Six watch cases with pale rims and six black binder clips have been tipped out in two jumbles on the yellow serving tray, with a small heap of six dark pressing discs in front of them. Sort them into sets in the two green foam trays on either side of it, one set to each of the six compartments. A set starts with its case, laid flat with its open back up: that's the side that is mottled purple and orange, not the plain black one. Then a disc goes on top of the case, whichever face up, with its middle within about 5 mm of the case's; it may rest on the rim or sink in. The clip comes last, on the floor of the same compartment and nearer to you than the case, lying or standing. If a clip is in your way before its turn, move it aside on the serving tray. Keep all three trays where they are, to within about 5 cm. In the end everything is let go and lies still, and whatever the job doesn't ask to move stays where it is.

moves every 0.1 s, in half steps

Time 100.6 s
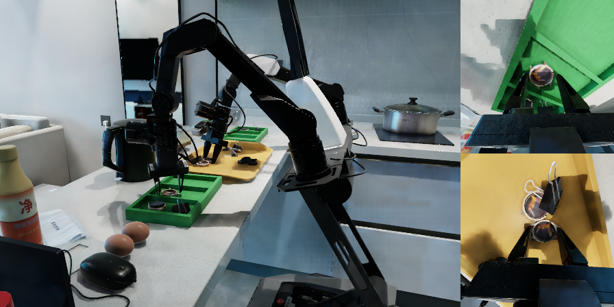C516 R480598549474593476433500574045 L460595466497599516595498532052

R500488504 L500484500
R500474504 L498472500
R498460502 L496462500
R494456500 L494462500
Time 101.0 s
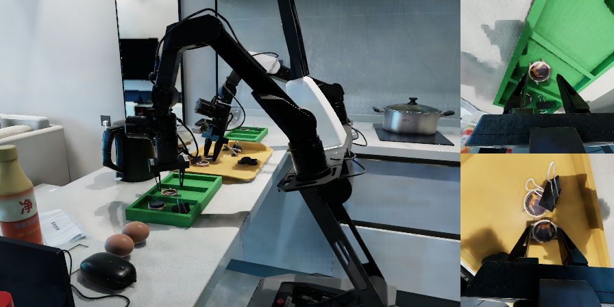C516 R481595550475594476433501574045 L460591466498599516595497532052

R494460498 L496468500
R496474498 L496482500
R498486496 L498490500
R498490496 L498496498
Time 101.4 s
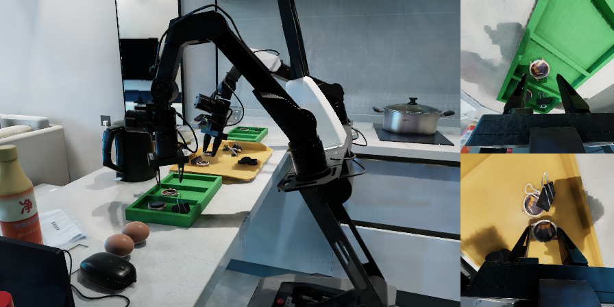C516 R480591551474594476433500575045 L460588466498599516595497532052

R500492496
R500492496
R498492496
R498492496
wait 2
